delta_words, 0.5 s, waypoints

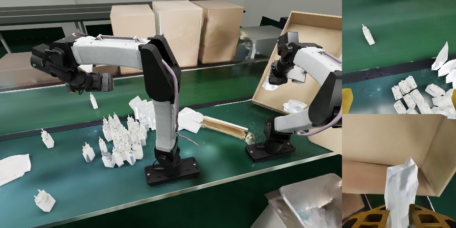R 473 402 723, 28 75 60, -24 66 -71, 14. L -284 350 575, -4 68 73, 100 -1 7, 94. Camera 613, 0 65 76, 100 0 0

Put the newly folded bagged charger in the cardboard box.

R right 110 down 19 near 12 tipaway 6 cw 13 close 14 L right 0
